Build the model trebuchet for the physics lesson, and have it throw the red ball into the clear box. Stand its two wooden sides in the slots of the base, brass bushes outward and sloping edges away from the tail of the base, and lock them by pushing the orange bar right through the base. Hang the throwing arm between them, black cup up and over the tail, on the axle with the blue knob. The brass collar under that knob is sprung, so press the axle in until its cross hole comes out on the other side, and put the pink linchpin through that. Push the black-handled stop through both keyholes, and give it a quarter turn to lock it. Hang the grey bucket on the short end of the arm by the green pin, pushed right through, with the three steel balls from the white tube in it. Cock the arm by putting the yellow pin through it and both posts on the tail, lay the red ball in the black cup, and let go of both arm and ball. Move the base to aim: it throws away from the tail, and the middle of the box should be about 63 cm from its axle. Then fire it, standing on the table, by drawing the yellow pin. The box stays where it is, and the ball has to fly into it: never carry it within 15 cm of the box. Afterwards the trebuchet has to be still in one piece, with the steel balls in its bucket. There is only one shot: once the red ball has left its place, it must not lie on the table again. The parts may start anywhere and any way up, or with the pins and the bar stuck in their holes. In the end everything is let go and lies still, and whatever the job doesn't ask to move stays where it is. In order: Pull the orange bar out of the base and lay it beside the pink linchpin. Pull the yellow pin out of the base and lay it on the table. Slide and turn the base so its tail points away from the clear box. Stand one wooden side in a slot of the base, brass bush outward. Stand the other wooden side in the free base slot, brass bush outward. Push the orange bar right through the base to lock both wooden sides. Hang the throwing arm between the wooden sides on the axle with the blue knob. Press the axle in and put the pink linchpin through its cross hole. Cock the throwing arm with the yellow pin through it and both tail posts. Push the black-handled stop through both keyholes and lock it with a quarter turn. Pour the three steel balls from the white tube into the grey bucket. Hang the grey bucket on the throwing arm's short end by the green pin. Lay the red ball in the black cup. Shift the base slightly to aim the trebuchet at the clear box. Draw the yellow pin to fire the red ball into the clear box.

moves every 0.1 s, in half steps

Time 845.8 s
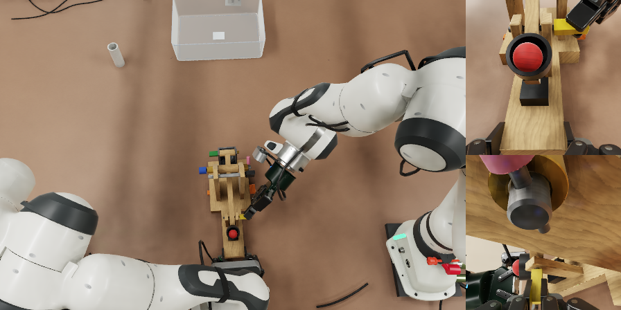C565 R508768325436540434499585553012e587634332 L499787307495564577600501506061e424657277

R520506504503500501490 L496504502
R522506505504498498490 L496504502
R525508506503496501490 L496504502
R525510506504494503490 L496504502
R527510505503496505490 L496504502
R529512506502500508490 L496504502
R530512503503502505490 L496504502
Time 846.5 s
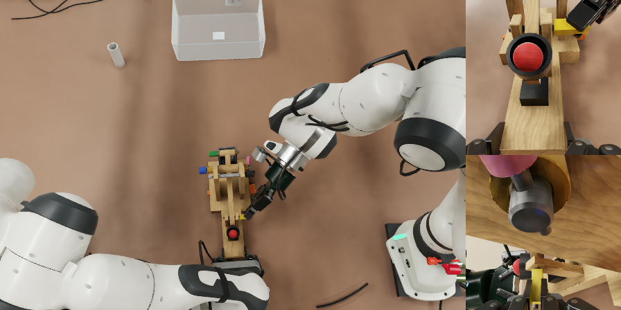C565 R508768325437539433498585553012e587635332 L499787307495564577600501506061e424657277

R530510503504504503490 L496504502
R529510504 L496504502
R529510504505500502490 L496504502
R529510504 L496504502
R529510504 L496504502
R529510504 L496504502
R529510504 L496504502
R529510504 L496504502
R529510504 L496504502
R529510504 L496504502
R529510504 L496504502
R529510504 L496504502
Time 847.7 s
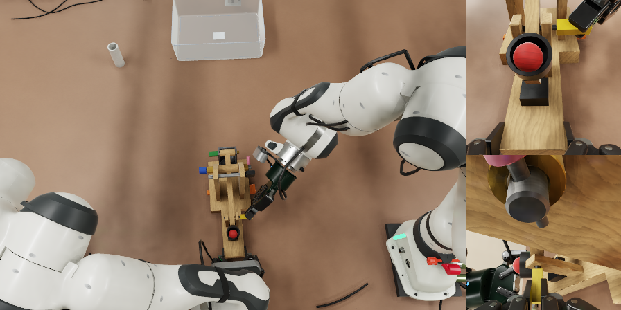C565 R509768325436539433497585552012e587635332 L499787307495564577600501506061e424657277

R527510505 L496504502
R524510504 L496504502
R520510504 L496504502
R518510505 L496504502
R515510504 L496504502
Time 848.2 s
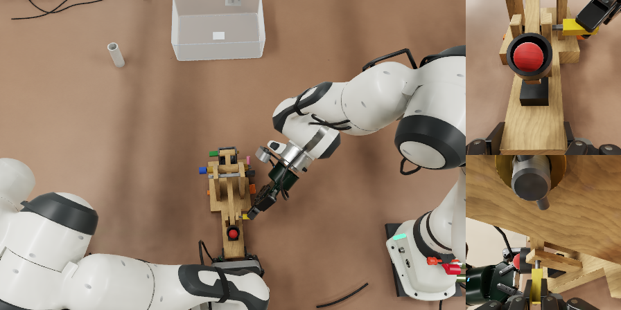C565 R511768325436539434496585553012e587634333 L499787307495564577600501506061e424657277

R513510505 L496504502
R511510504 L496504502
R508510503 L496504502
R504508505 L496504502
R494506507 L496504502
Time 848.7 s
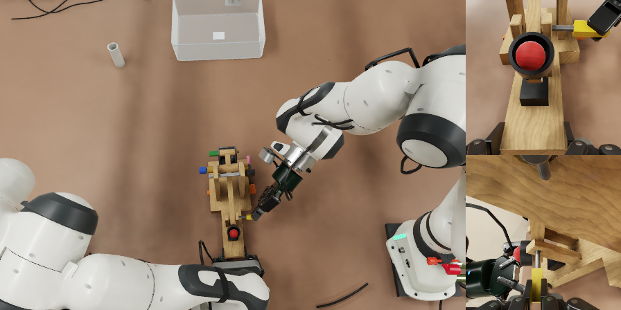C565 R513769325436539433496585553012e588634333 L499787307495564577600501506061e424657277

R491506509 L496504502
R491506509 L496504502
R491506509 L496504502
R491506509 L496504502
R491506509 L496504502
R491506509 L496504502
R491504509 L496504502
R491504509 L496504502
R493504508 L496504502
R493504508 L496504502
R493504508 L496504502
R500500509499494494490 L496504502
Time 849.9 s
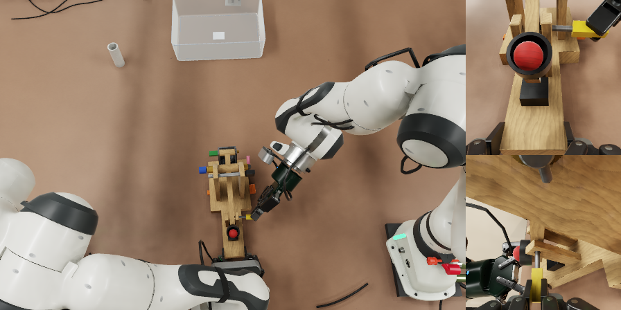C565 R513769325437539433496584554012e588634333 L499787307495564577600501506061e424657277

R507496510501486488490 L496504502
R509498509499488489490 L496504502
R512498507499492494490 L496504502
R518500505497500495490 L496504502
R524500504496502495490 L496504502
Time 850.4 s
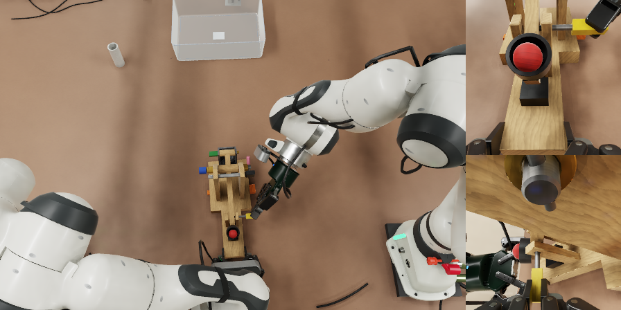C565 R513769326442542430495583555012e588634333 L499787307495564577600501506061e424657277

R529500504497502493490 L496504502
R536498505497500493490 L496504502
R547500507497500495490 L496504502
R552500507 L496504502
R549498506 L496504502
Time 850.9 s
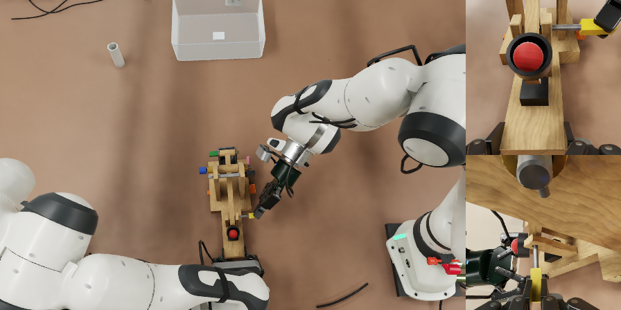C565 R515769326444543430495583555012e589634333 L499787307495564577600501506061e424657277

R548498504 L496504502
R546496503 L496504502
R546496503 L496504502
R546496503 L496504502
R544496504 L496504502
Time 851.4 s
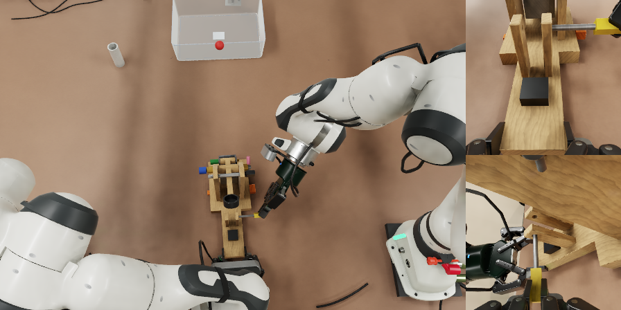C565 R519769327444544430497583555012e590633333 L499787307495564577600501506061e424657277

R541496503 L496504502
R536496501 L496504502
R525490497 L496504502
R518488491 L496504502
R515488491 L496504502
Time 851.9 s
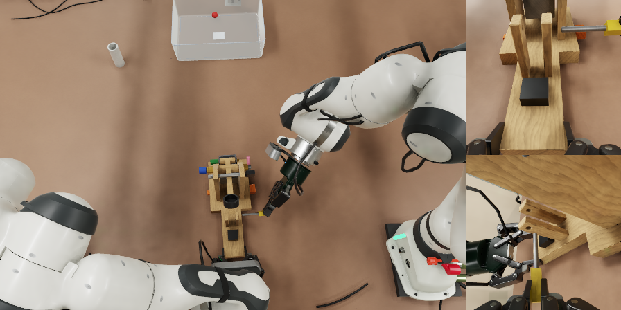C565 R522770328444545431498583555012e591632334 L499787307495564577600501506061e424657277

R515486491 L496504502
R515486491 L496504502
R514486491495500504490 L496504502
R509484491495500504490 L496504502
R506486493 L496504502
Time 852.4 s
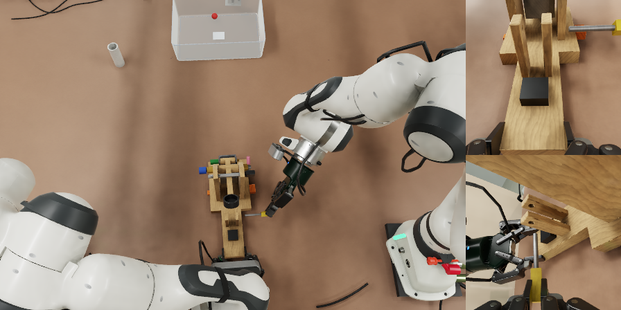C565 R524770327443544430497584555012e592632334 L499787307495564577600501506061e424657277

R500490496 L496504502
R498494496 L496504502
L496504502
L496504502
L496504502
L496504502
L496504502
L496504502
L496504502
L496504502
R499504503 L496504502
R499504503 L496504502
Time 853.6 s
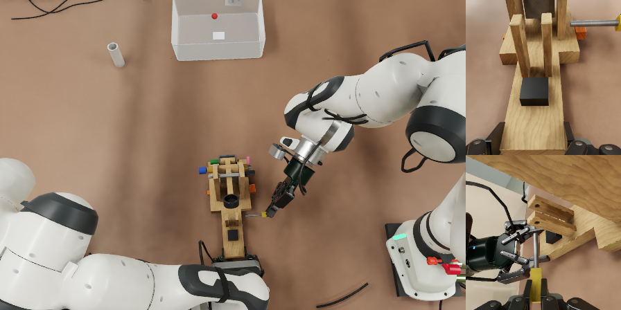C565 R524768327443542430496584554012e592631334 L499787307495564577600501506061e424657277

L498502501500500500517
L500500500500500500517
L500500500500500500517
L499494503502498499510
L499486507
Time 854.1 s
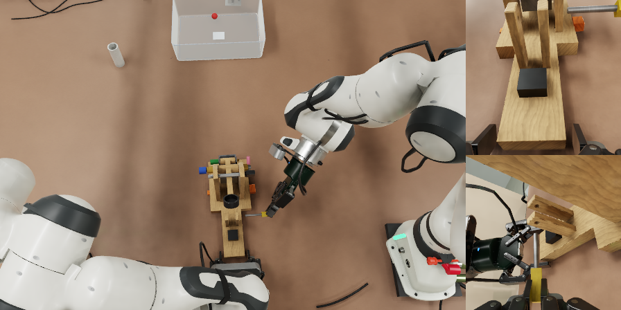C565 R524768327443542430496584554012e592631334 L500790306495565576600503504078e425658277

L500480509503496496500
L500478509503496496500
L498478510503496496500
L498478510503496496500
L496480511503494496500
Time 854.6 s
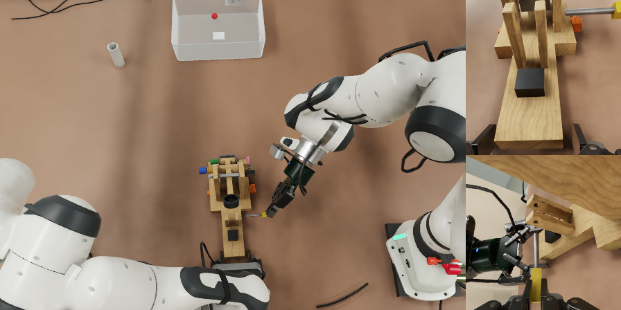C565 R524769327443542430496584554012e592632334 L500789306495565576600502504078e425658277

L494480510503496496500
L492484506
L493488503
L492494502
L492498502
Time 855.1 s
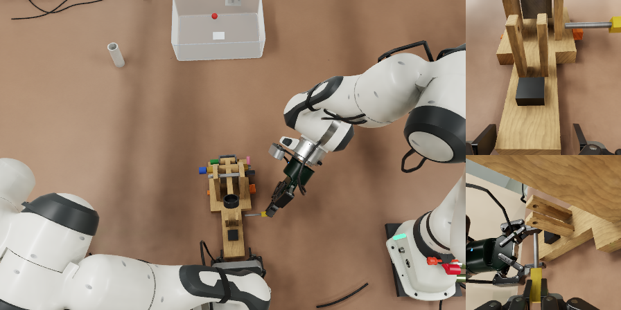C565 R524769327443543430496584554012e592632334 L500787307495564577600501506078e425657277

L492502502
L494502501
hold
hold
hold
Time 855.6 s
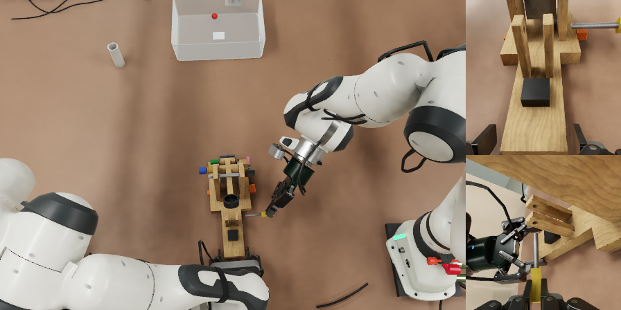C565 R524769327443543430496584554012e592632334 L499787307495564577600501506078e424657277

hold
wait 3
L502498495
L502494490
L502482477
L504472465
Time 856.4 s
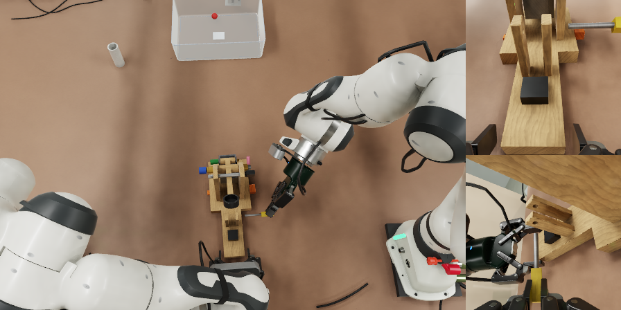C565 R524769327443543430496584554012e592632334 L500786305496564576600501505078e424656277

L505452445
L504436428
L506420418500496504500
L506410413498494505500
L503400432496494511500
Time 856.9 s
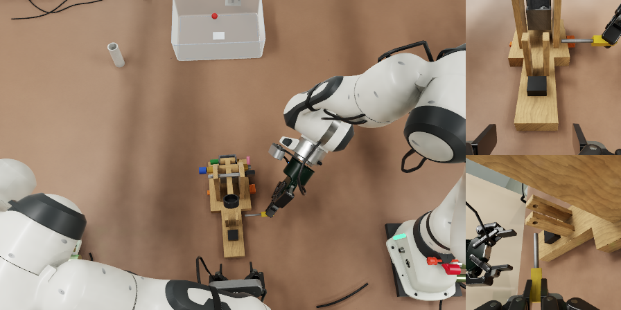C565 R524769327443543430496584554012e592632334 L501773293498563577600498505078e419652276

L502394453492494515500
L500386491488492521500
L499378521482492524500
L495374546480490527500
L494372562476490529500
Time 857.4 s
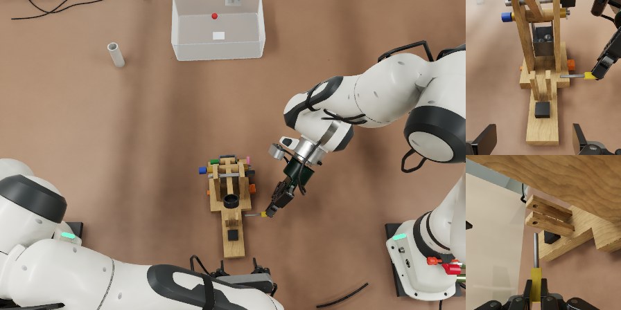C565 R524769327443543430496584554012e592632334 L502750294490566574600506508078e414643282

L491374570473490528500
L488376570472492529500
L485380571469494528500
L485384571469496528500
L483394577464496528500
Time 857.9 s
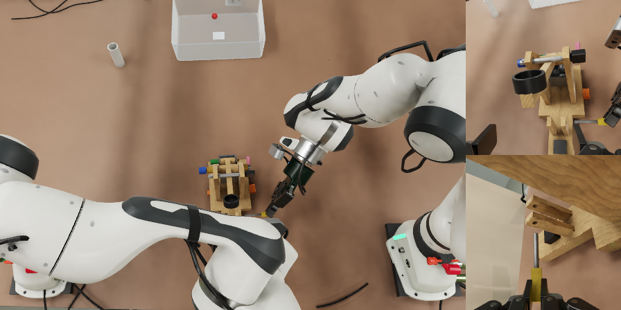C565 R524769327443543430496584554012e592632334 L500725312477573564597520511078e407633293

L480400580462496527500
L481424577462498522500
L480442571463498520500
L481458564465500519500
L488476535472502515500
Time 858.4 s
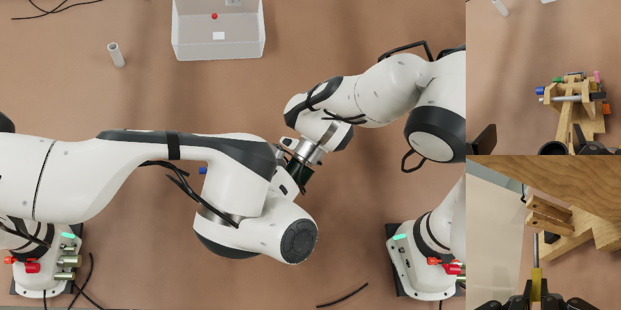C565 R524769327443543430496584554012e592632334 L496710330468580550594532510078e402629303

L488486535471502514500
L486490540468504513500
L482490555464504513500
L486490542469502510500
L482494546468502506500
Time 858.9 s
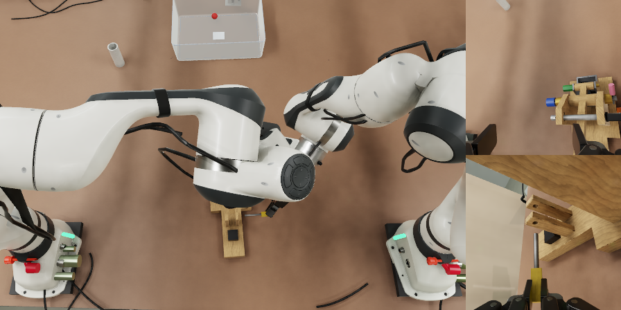C565 R524769327443543430496584554012e592632334 L492708342463584539592538506078e400627308

L480498547467504505500
L475500556464506504500
L480504542470506503500
L477506544469506499500
L476508547468508497500
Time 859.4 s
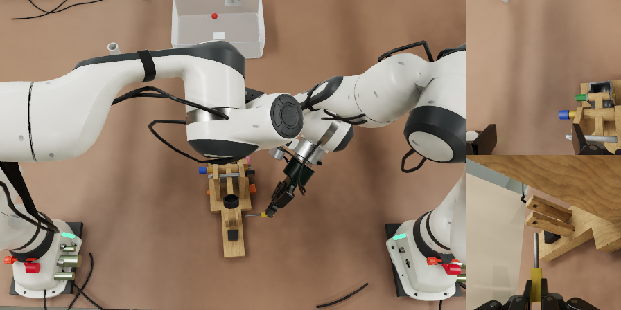C565 R524769327443543430496584554012e592632334 L485706355460587527591542501078e397626312

L473510555464508495500
L482510542471508494500
L478508543470508492500
L474508543471510489500
L469508552468510488500
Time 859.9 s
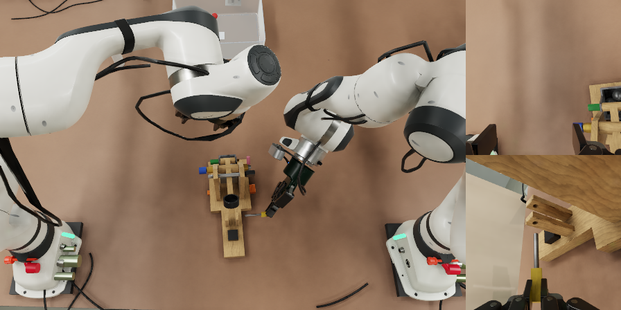C565 R524769327443543430496584554012e592632334 L478707367461591516591541495078e393624316

L477506540473510489500
L473504541474510488500
L470504540475510485500
L465506547473512484500
L475504536475510485500
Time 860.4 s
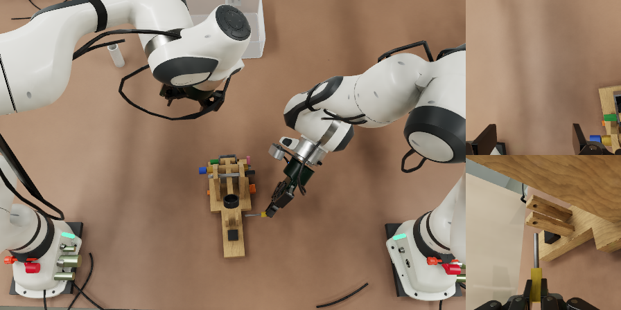C565 R524769327443543430496584554012e592632334 L468707379464593507592536488078e386622320

L471504538477510484500
L468502539478512482500
L461502545478512482500
L471502533481510483500
L468500535483510482500
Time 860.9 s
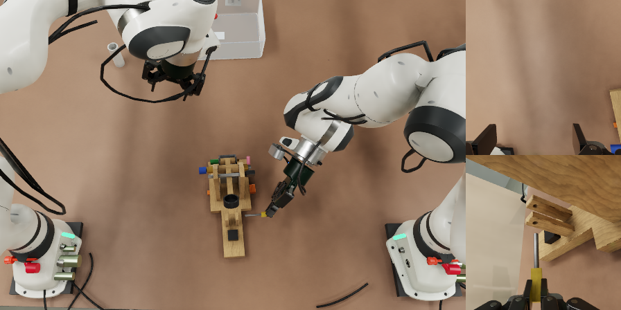C565 R524769327443543430496584554012e592632334 L458707389469595499594530483078e380621322

L463500535484512479500
L456500543483514477500
L468500531486512480500
L462498531486512480500
L460498532488512479500
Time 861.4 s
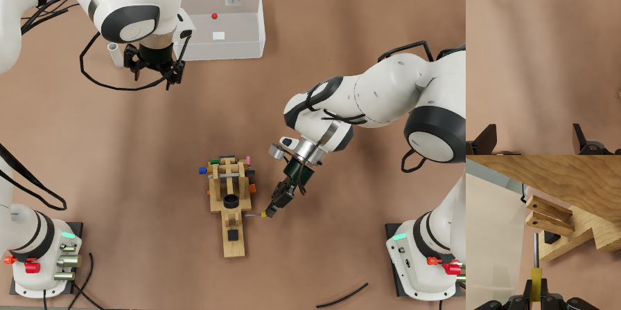C565 R524769327443543430496584554012e592632334 L447708397475597495595523478078e372620323

L452498538489512476500
L464496532491512480500
L457496531492512479500
L452494534495514480500
L441496539497514479500
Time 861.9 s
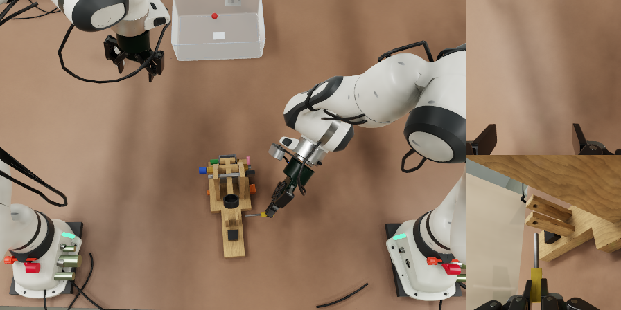C565 R524769327443543430496584554012e592632334 L436708403483598491595514474078e363620323

L454496533499512483500
L446496532499512483500
L443496534501514484500
L432498539503516483500
L448496531504514485500
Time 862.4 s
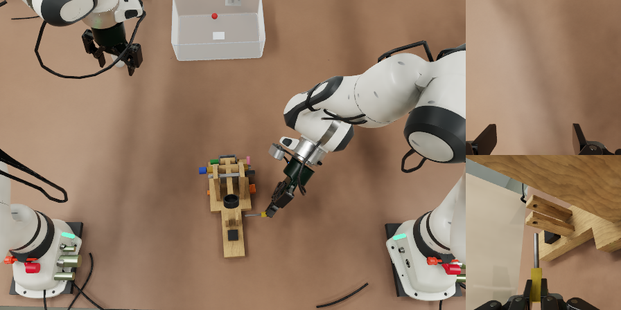C565 R524769327443543430496584554012e592632334 L422709409489599491595508470078e353620322

L443496529504514485500
L438496527504514485500
L426498530506514484500
L444496526505512487500
L440494524507512486500
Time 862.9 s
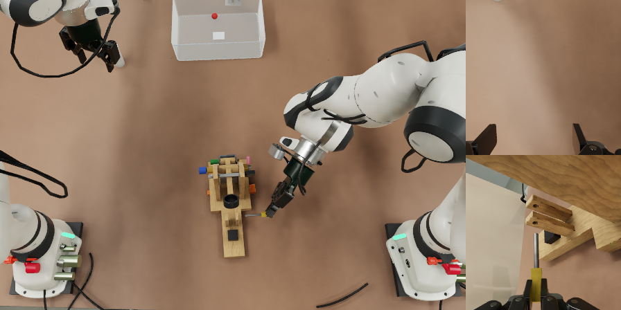C565 R524769327443543430496584554012e592632334 L410711413493599493594504467078e343622320

L438494523507514488500
L436494524507514488500
L446494521506512489500
L453492518506510489500
L462490518506510490500
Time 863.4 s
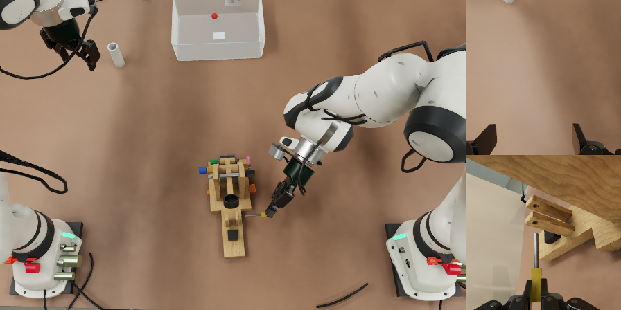C565 R524769327443543430496584554012e592632334 L398711415496600496593502463078e334625316

L466490518506510490500
L473490517506510493500
L477492517506508493500
L482492517504508494500
L482492517504508494500
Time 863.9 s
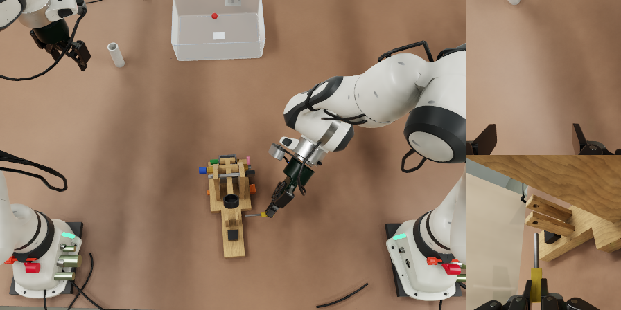C565 R524769327443543430496584554012e592632334 L392711415498600498592501461078e329627313

L483490519504508494500
L481490520504506494500
L484490518504506494500
L489490519505506496500
L494490516503506496500
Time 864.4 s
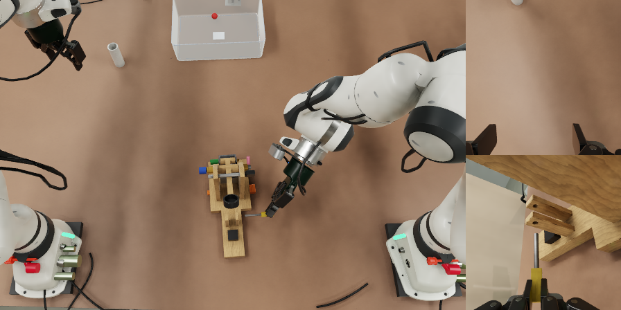C565 R524769327443542430496584554012e592632334 L389711415498600499592501460078e327628312

L497492517503506496500
L500492518503506496500
L500492518503506496500
L499492516
L497492512
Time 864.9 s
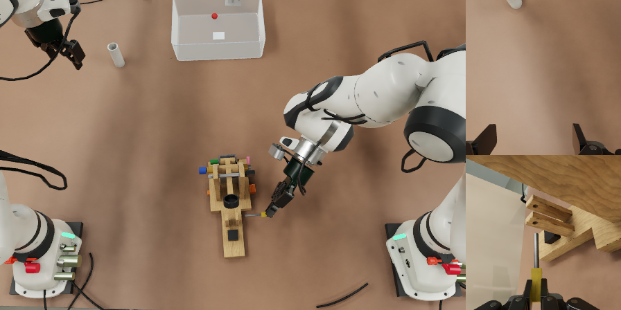C565 R524769327443542430496584554012e592632334 L389711416500600500591500458078e327628312

L498492510
L501492506
L502494504
L503498501
hold
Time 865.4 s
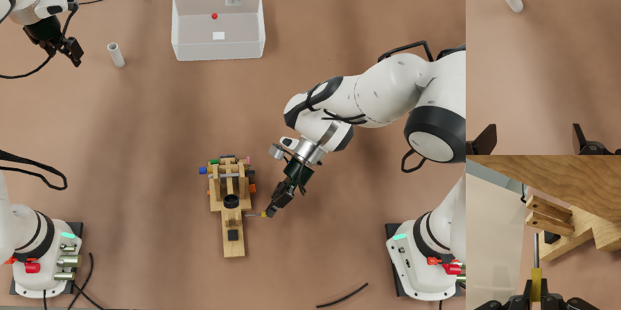C565 R524769327443542430496584554012e592632334 L388710418500600501591500458078e326628312

L504500498
hold
hold
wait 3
R505494506
R511490515
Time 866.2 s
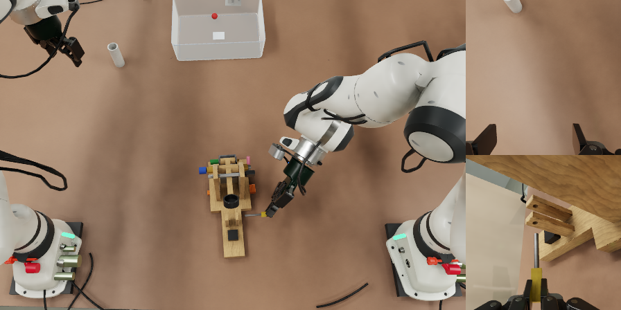C565 R524769327443542430497584554012e592632334 L389710418500600501590500457078e326628312

R525480530
R537472542
R540472539
R539470535
R535474528
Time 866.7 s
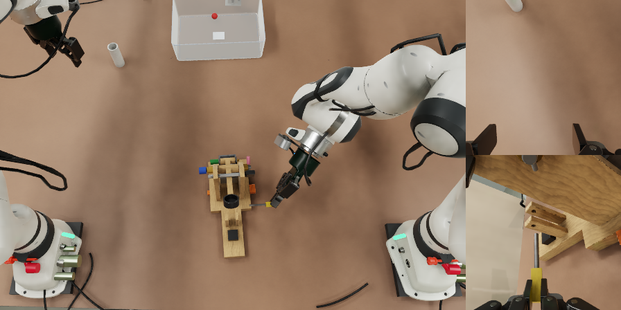C565 R528766334441543431497584554012e595630335 L388710417500600500591500458078e327628312

R533476522
R531480519
R529482515
R525484510
R524486509
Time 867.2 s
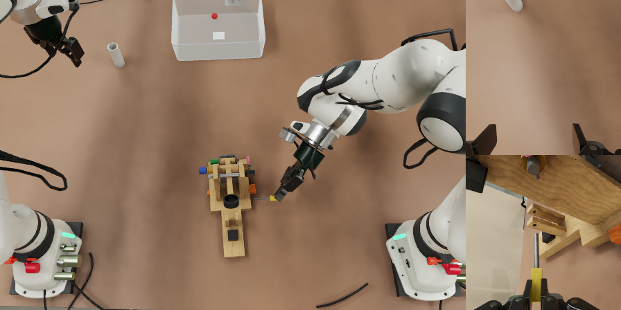C565 R531763337441543431497584554012e598629335 L388710418500600500591500458078e327628312

R525486510
R526486512
R523486511
R519488509
R517490503
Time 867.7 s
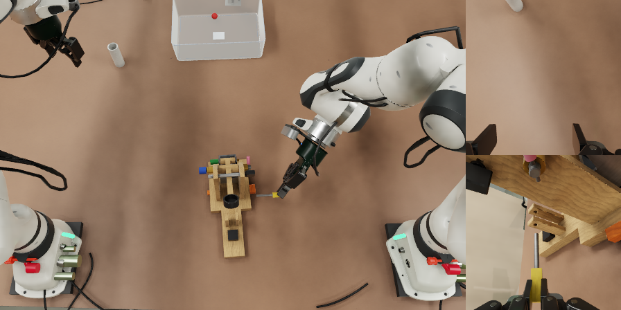C565 R532762339441542431497584554012e599629336 L388710418500600500591500458078e327628312

R515492499
R515494499
R512494501
R505496502
hold
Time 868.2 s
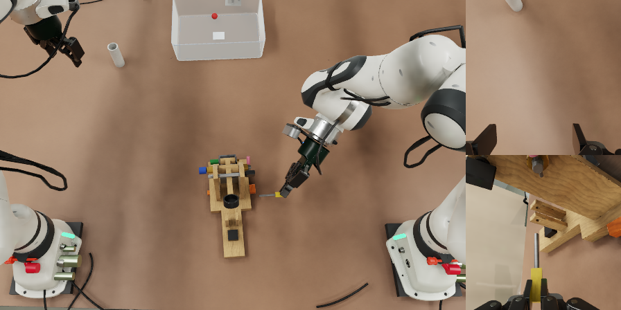C565 R534761339443542430497584554012e600628335 L389710417500600500591500458078e327628312

hold
hold
R498498496e503498496
R498488486504496498490e514488487
R496472469506492495490e533476471
R494456450512486492490e558460450
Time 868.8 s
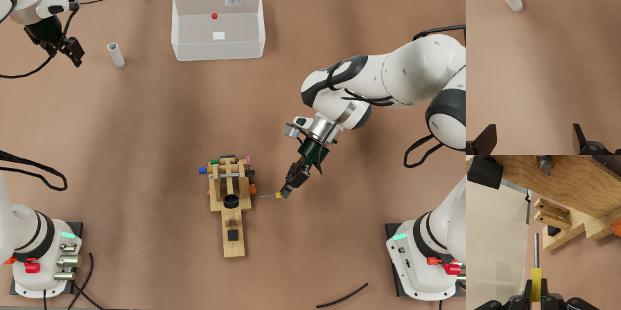C565 R534759337445543428496584553012e603627334 L389710417500600500591500458078e327628312

R496442431520484491490e587448431
R502436424531482490490e612442410
R510430422540482490490e639442392
R520426429549484492490e663450381
R526426442559486494490e680464371
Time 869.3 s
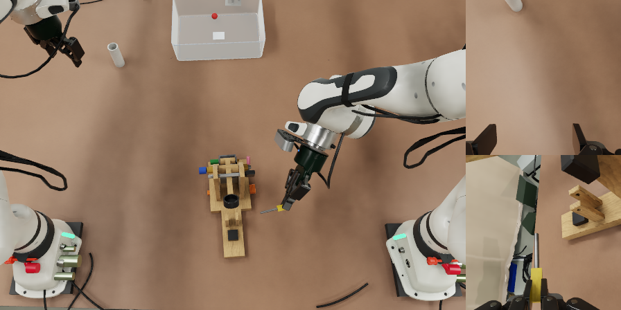C565 R534749326457556429493576564012e617619322 L389710417500600500591500458078e327628312

R530428455565490498490e696484366
R531430472571496504490e702506365
R529432491576502511490e704528369
R525434506577506517490e698550376
R522432518574510521490e688568387
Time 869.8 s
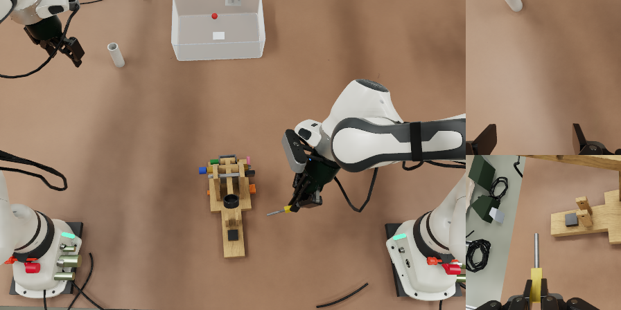C565 R537735321461580455488544589012e648618300 L389710417500600500591500458078e327628312

R517432527569512525490e672580399
R514434531562512528490e650586414
R509440529553512528490e626584430
R507450525542510524490e599574447
R506466517530508517490e569554468
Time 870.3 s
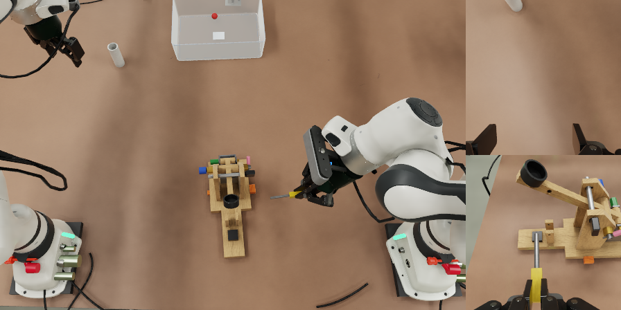C565 R539722327447584491492506599012e673632284 L389710417500600500591500458078e327628312

R502482510519504511490e541534483
R500492504511502508490
R495500503507500506490
R492502502e501498506
R490502502e498494510
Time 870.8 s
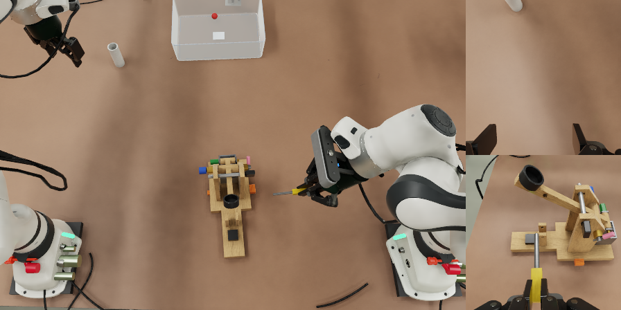C565 R540721328444583496493500600012e678636281 L389710417500600500591500458078e327628312

R490502502
R492502497
R493502494
R494502496e497492512
R497502499e498492514
